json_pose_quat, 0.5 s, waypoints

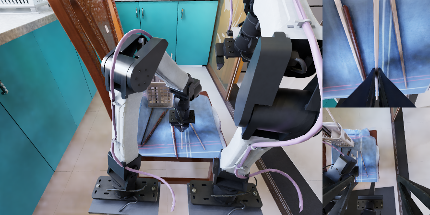R 279 -191 323, 49 0 -87, 1 -100 1, 90. L 273 -33 33, 11 -4 -99, -2 -100 3, 5. Camera -240 1 556, 78 8 -62, 7 -100 -4
{"right": {"position": [0.279, -0.191, 0.323], "rotation": [0.003, 0.968, 0.005, 0.252], "gripper": 0.090}, "left": {"position": [0.273, -0.033, 0.033], "rotation": [0.017, 0.998, -0.009, 0.056], "gripper": 0.005}}

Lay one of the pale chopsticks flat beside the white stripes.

{"right": {"position": [0.278, -0.191, 0.323]}, "left": {"position": [0.267, -0.027, 0.018], "rotation": [-0.001, 0.999, -0.005, 0.046], "gripper": 0.000}}
